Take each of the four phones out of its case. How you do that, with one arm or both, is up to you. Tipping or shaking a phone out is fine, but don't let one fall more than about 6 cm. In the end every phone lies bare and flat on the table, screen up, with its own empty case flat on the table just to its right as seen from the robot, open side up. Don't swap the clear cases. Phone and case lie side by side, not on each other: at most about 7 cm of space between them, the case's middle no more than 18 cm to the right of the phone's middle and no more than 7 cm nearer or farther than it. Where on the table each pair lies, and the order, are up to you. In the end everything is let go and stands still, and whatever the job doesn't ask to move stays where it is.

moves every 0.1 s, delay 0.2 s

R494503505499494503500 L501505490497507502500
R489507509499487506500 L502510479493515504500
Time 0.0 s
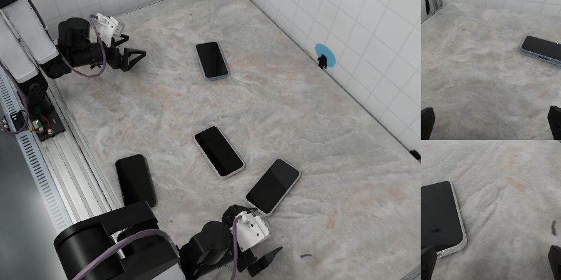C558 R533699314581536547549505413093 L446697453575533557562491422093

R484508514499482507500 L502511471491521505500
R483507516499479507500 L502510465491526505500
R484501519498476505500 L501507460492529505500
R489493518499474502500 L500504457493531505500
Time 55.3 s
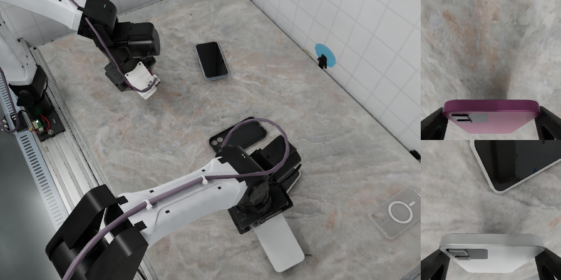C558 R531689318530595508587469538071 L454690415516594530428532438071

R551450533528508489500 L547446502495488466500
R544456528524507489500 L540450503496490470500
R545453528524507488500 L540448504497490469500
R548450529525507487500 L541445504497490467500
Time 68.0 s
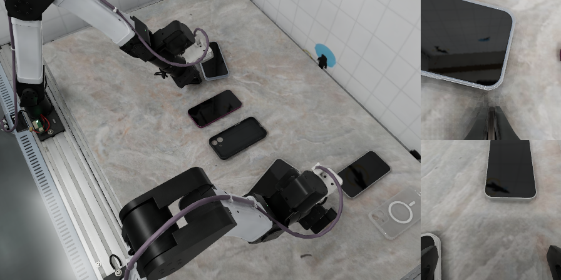C558 R561701335561560552562505421091 L495709430557580522546492411005

R486465507507492489500 L528504520509498501500
R484468507506492489500 L530504519509499500500
R482472506506492490500 L530504519509499499500
R481474506505492491500 L530504521509498499500
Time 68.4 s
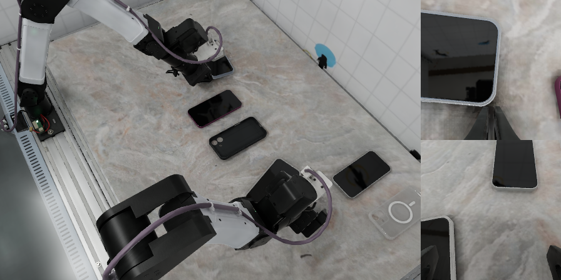C558 R555698333561559553563504423091 L503709431555580521546492411005

R481474506505492492500 L530503522508498499500
R481474506505492492500 L529503524508498500500
R480476506505492492500 L527504526508498500500
R479479505505492493500 L520493521507500499500
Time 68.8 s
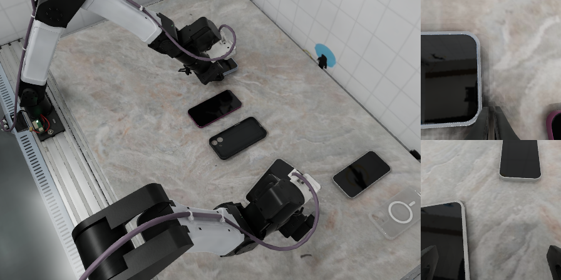C558 R549696331560559555565504424091 L511709433556580521545492411005

R479480505504492493500 L514481517506501498500
R480480505504493493500 L510467516506504494540
R481480505504493493500 L512453516507508488540
R487481506504493493500 L513451519509507486540
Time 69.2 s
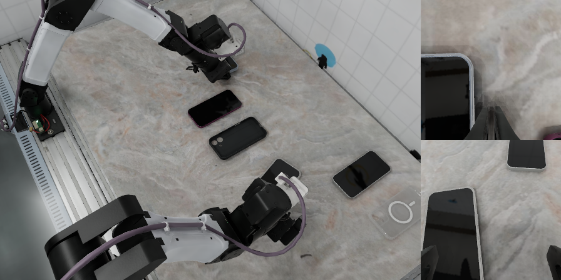C558 R542695329558559556567504426091 L514709432554582518544491411023

R486483505504494493500 L508449527511511483540
R484483504504493494500 L505451531511516481538
R480483503504493494500 L500456535512521480518
R480480503504493493500 L500455536512525478505
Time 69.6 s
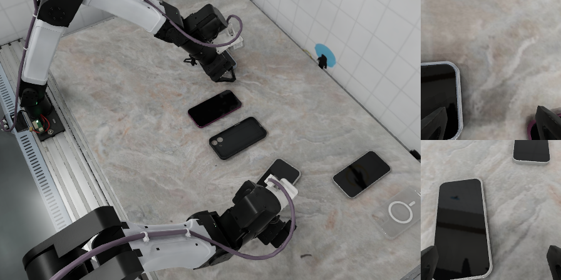C558 R536695327557560556568504427091 L512702434559580511535487407087

R480481503504493493500 L494458536512528478500
R479483503504493493500 L489460534512530479500
R486485504504493493500 L496464526512524481500
R486485504504493493500 L494467526512525482500
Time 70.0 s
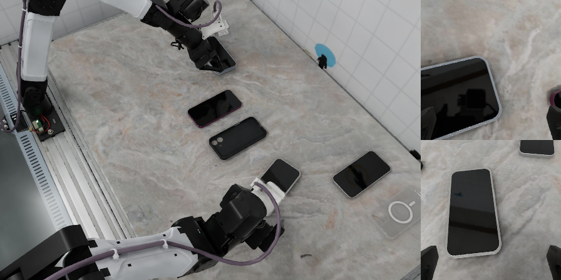C558 R529694324556560558570503429091 L504699443566575496514482403091

R486484504504493493500 L489470527511526482500
R488483505505493493500 L491473522511523484500
R488482506505493492500 L486475531510522484500
R487484506505492492500 L485476531510524483500
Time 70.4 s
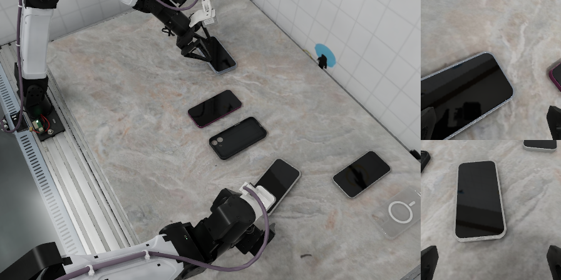C558 R525693322556559558571502430091 L498696449571568482493480402091

R488485507505493492500 L490478526510521485500
R494488510505493493500 L485490530509522486500
R500492513504494493500 L481502530508523489500
R502493513504495494500 L483506528508522490500
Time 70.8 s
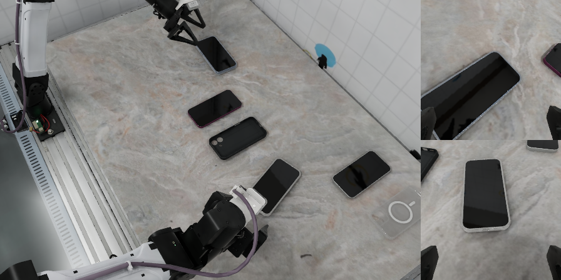C558 R521693321555558560572502431091 L493689456575560472477484404091

R505493514504495493500 L483508529510521490500
R509488515506496491500 L486507525511521489500
R511487515506496490500 L490508522511520489500
R510485515506496490500 L494514513510515492500
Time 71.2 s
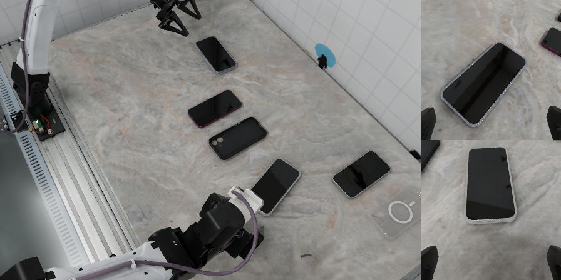C558 R520697321552562559573503432091 L488689466573556460457490410091

R510483515506497490500 L498518505508510495500
R510482515507497490500 L503518501507507497500
R510482514507497490500 L506517504507505497500
R511482512507498490500 L508518504507504497500
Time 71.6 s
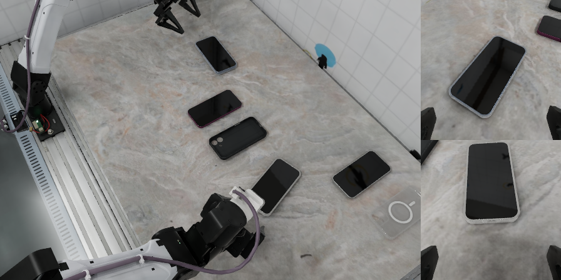C558 R520699323551562559574503433091 L486691468571554455449495414091

R510483512506498490500 L509518505507503497500
R509483512506498491500 L509518506508503497500
R509484512506498491500 L509519508508502497500
R510483511506498491500 L508519509508502497500
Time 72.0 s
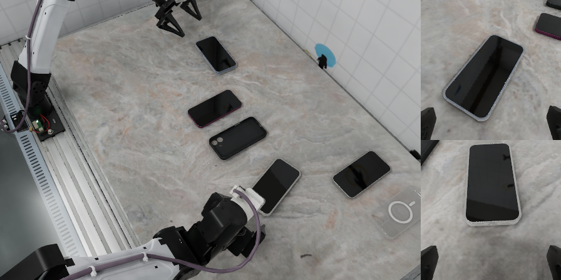C558 R521699323551562559574503433091 L487692467570555453447495415091

R510482511506498491500 L507518510508501497500
R509481510507498491500 L505517510508501497500
R509480511507498490500 L505516510508501497500
R509481511507498490500 L504516510507501498500
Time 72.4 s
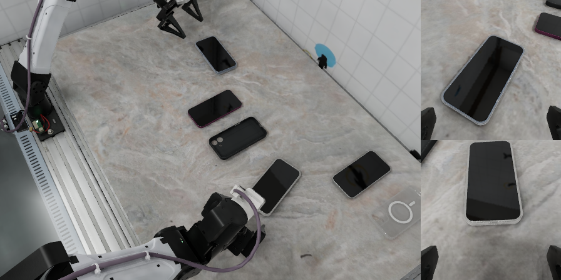C558 R521700323551563559574503433091 L488693466570554453447496416091

R509481510507498491500 L505515510507501498500
R509481510506498491500 L504515510507501498500
R509481510506498491500 L505515510507501498500
R509481510506498491500 L505514510507501498500
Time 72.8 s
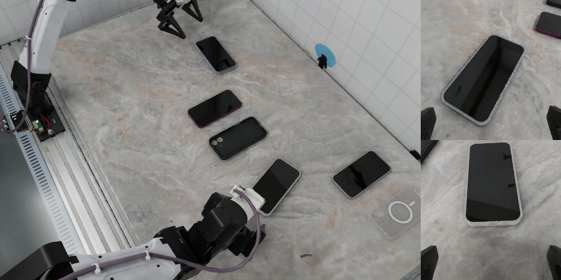C558 R521699323551562559574503433091 L488693466570554453447496416091

R509481510506498491500 L505514511507501498500
R509481510506498491500 L505515511508501497500
R509481510506498491500 L505514511508501497500
R508482510506498492500 L505515511508501497500
R507484509505498492500 L505515510507501498500
R505487507504498494500 L504515510507501498500
R504489506504498495500 L504515510507501498500
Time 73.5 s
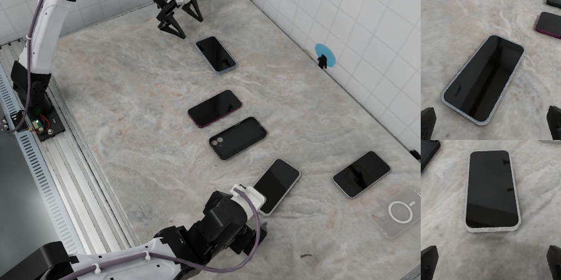C558 R522698324553559561574502433091 L488693466570554453447496416091

R504490506503499495500 L505515510507501498500
R504491505503499495500 L505515510507501498500
R504491505503499496500 L505515510507501498500
R503492504503499496500 L505514511507501498500
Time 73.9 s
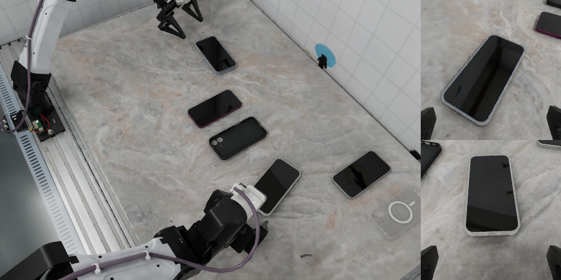C558 R522697325553558561575501434091 L488693466570554453447496416091

R503492504503499496500 L505514511508501497500
R503492504503499496500 L505513510507501498500
R503492504503499496500 L505509510508501497500
R503492504503499496500 L504509509507501498500
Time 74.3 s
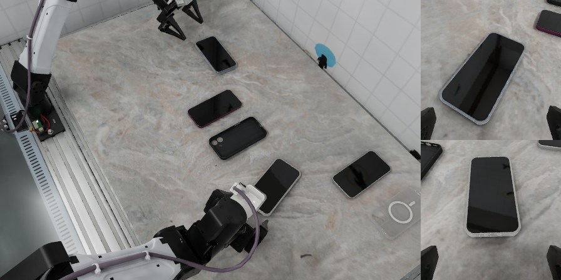C558 R522697325554558562575501434091 L488695467569554453447495416091

R503493504503499496500 L504509509507501498500
R503493504502499497500 L504509509507501498500
R502495503 L504509509507501498500
R502496502 L504509509507501498500
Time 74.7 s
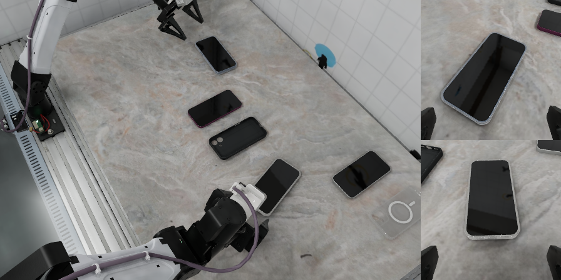C558 R523696325555556562575501434091 L488695467570554453447495416091

R502496502 L504509509507501498500
R502496502 L504509509507501498500
R502496502 L503508508506501498500
R502496502 L502505506505501498500
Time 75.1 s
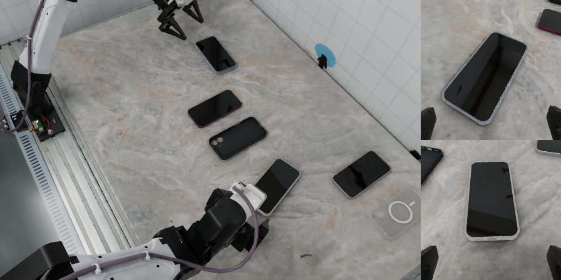C558 R523696325555556562575501434091 L489696467570555454446497416091

R502496502 L501501504504501499500
R501497502 L501500503503500499500
R501497502 L501499503
R501497502 L501499502
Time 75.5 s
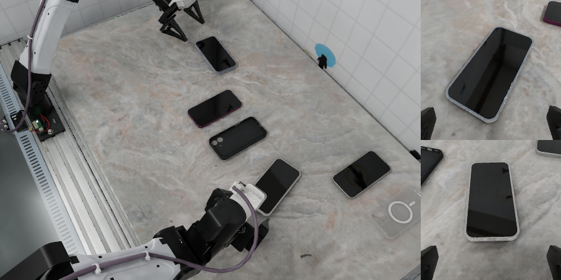C558 R523696325555556562575500434091 L489697468570556455446500416091

R501498501
R501498501
R501498501
R501498501
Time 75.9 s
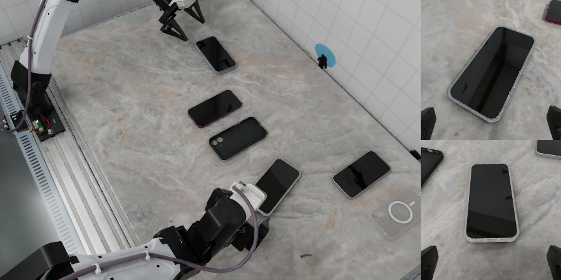C558 R523695325555555563575500434091 L489697469570556456446501416091

R501498501
R501498501
R501498501
R501498502
R500498502
R501498501 L499501506505494502460
R501497501 L500501513510488505460
R501497501 L498497513511481507460
